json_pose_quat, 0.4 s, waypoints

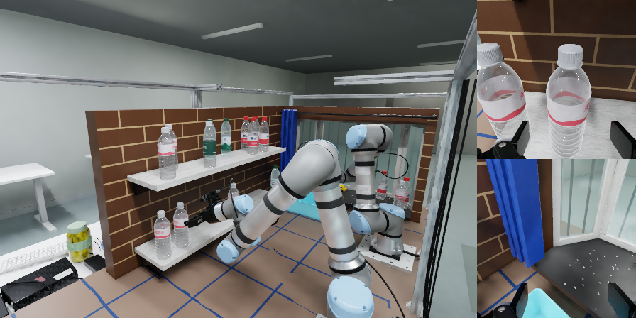R 552 -690 281, 60 -66 -44, -74 -67 0, 88. L 678 364 260, 90 13 -43, 15 -99 0, 88. Camera -125 1032 774, 61 -76 -22, -78 -62 0
{"right": {"position": [0.552, -0.690, 0.281], "rotation": [0.214, 0.776, -0.344, 0.483], "gripper": 0.088}, "left": {"position": [0.678, 0.364, 0.260], "rotation": [0.040, -0.842, -0.062, -0.534], "gripper": 0.088}}

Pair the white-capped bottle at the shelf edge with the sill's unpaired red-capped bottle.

{"right": {"position": [0.666, -0.498, 0.276], "rotation": [0.110, 0.830, -0.178, 0.517]}, "left": {"position": [0.678, 0.364, 0.259], "rotation": [0.042, -0.841, -0.061, -0.535]}}
